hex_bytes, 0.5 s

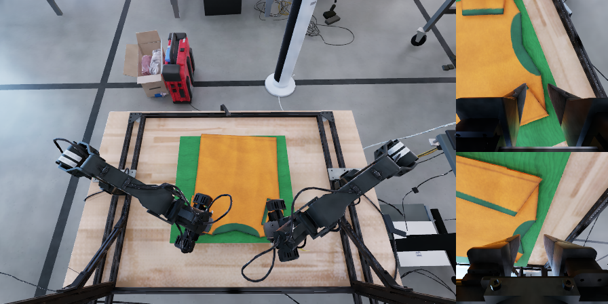R 130 786 73, -44 89 -6, 17 1 -99, 36. L -87 801 92, 41 90 -15, -34 -1 -94, 35. Camera 931, -1 91 42, 100 1 0

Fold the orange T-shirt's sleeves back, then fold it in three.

8008008008008008008B380881D7FE82D80F79E8AA
